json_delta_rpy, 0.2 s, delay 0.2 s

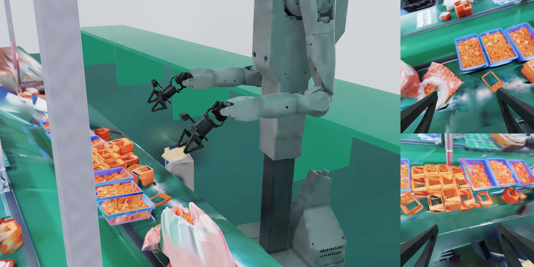R 589 -312 276, 78 -13 -61, -1 -98 19, 89. L 591 283 267, 77 7 -64, -1 -99 -12, 89. Base. Camera 1012 1785 897, -29 -89 -34, -95 31 0

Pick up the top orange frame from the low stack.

{"base": {"forward": 9.4, "left": -2.2, "turn_left": 0.0}}
